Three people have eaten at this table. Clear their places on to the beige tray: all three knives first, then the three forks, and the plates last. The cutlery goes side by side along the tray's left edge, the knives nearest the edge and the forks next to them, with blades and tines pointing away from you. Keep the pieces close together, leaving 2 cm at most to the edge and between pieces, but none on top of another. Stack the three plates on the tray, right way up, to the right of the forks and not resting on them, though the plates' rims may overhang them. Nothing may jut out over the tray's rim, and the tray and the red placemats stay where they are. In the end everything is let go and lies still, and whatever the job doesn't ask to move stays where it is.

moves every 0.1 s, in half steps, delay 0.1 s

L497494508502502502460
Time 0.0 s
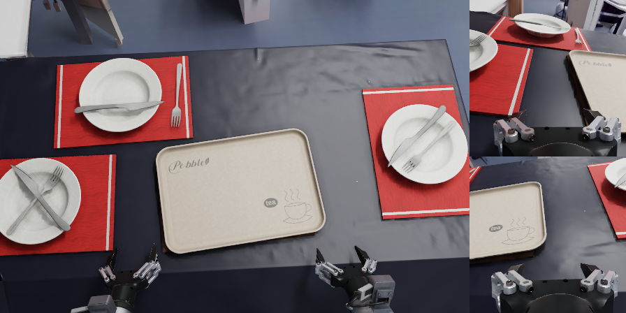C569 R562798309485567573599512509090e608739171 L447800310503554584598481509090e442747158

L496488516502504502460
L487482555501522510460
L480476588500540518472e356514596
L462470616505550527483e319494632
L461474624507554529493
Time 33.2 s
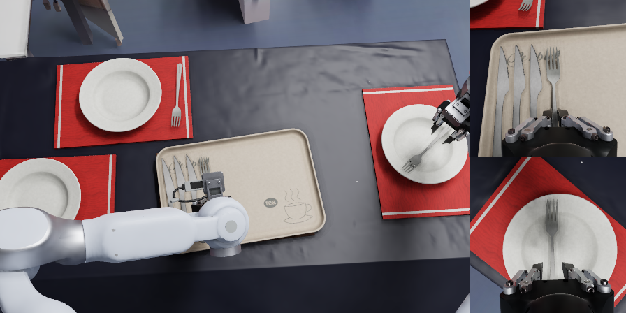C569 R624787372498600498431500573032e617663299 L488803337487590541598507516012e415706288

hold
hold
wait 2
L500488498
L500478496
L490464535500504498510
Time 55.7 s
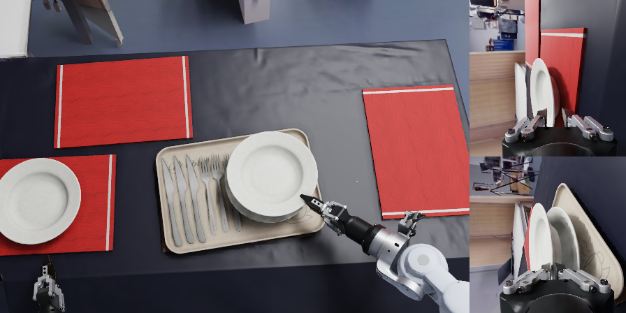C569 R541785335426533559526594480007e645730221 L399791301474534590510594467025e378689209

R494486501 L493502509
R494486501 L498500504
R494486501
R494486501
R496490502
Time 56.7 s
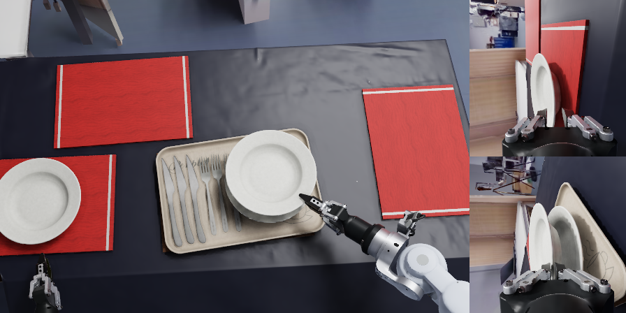C569 R540784335426532559525595481007e645730221 L397791302473534590509594467025e378689210

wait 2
R498518498 L494508519
R499536494 L489514539
R497546492 L486516553
R499544494500500498494 L484518554
R498528498 L484514547
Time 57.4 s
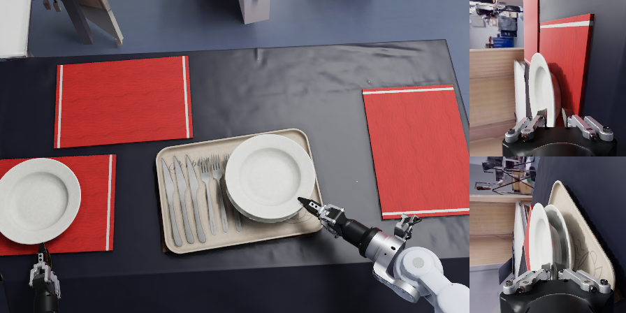C569 R540789334426531559525595482007e643733221 L395794309474534590509594467025e378692212

R498520498 L488510537
R498506500500500500514 L491508521
R498500498498500500508 L497504512
R498502498498500500505 L498504504500498500475
R500508498 L500502502500498500475
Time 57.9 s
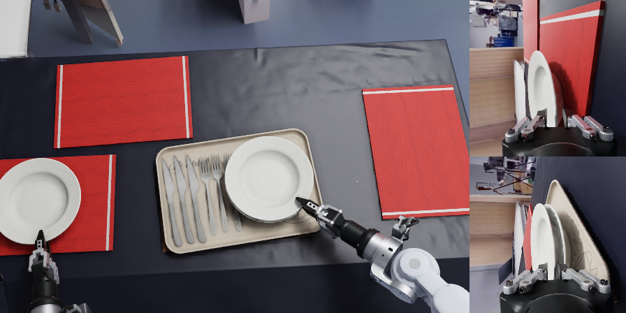C569 R539791334426531559525595482016e642735221 L393797316473534590509594467020e378695215

R502510496 L500500500500500500485
R500510496 L500498500500500500494
R501510494 L500498500500500500494
R500510496 L500498500500500500493
R500508496
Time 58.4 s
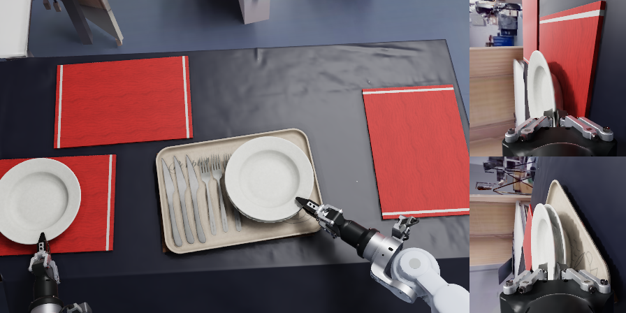C569 R539791334426531559525595482015e642735221 L393797316473534590510594467007e378695215

R500504498
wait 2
R509498493 L500488500
R518494486 L500478500
R548478471 L525454507502506502493
R571468458500504500500 L551434514504514502493
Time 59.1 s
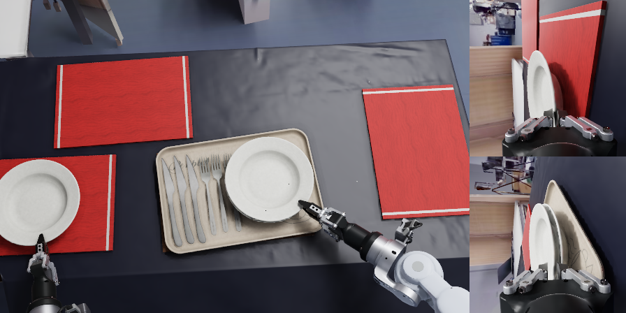C569 R542790332426531559525595481015e644730219 L393795315473535590509593466007e378694213

R592452485500520498530 L592440521506522499493
R599438512498532498530 L616458522504528498493
R591444517500530498521e501448440 L634468524502530498493
R579462513502526500505e484486430 L632466524504528498493
R554482506500516500500 L632466524504528498493
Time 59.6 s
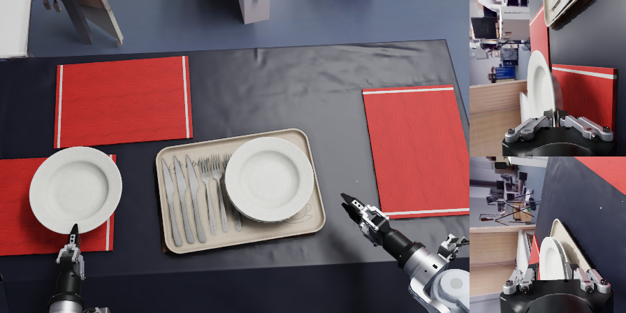C569 R565779331440532573521595476044e650710210 L419785319493534594501594466007e378691212

R528488503 L632468524504526498493
R510492501 L632466524504526496493
R504498500 L636466524504528496493
L632468524504528498493
L632468524504526498493e507554527
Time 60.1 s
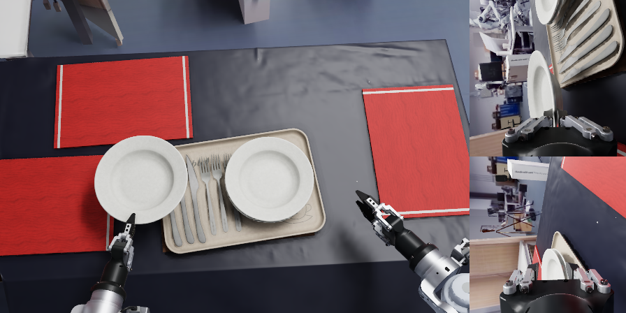C569 R571776332443532576520595476044e649709205 L452780324516534593494594467007e378699219

L634468522504526496493e511560529
L633472520505528495493
L633476520504530496493
L634476524504530498493
L632486522504530498493
